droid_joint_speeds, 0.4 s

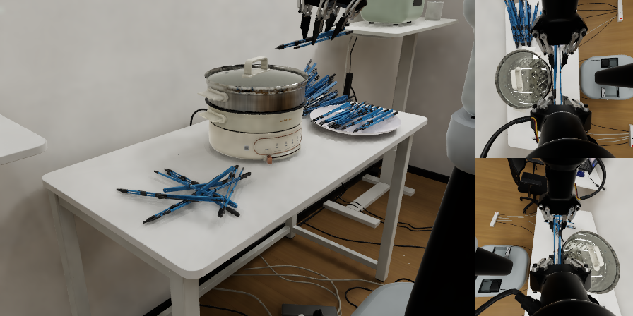R joints 68 45 -99 115 73 -31 -29, 420 -20 340, 16 50 -85, 98 -1 17, 20. L joints -88 -73 116 -113 -90 31 29, 422 68 340, 17 -9 -98, -98 1 -18, 24. Camera -132 948 483, 61 -69 -40, -75 -66 0

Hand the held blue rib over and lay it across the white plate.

[-0.02, 0.00, -0.01, 0.00, 0.00, 0.00, 0.02, 1.00, 0.02, -0.01, 0.00, -0.01, -0.03, 0.01, -0.05, 0.58]
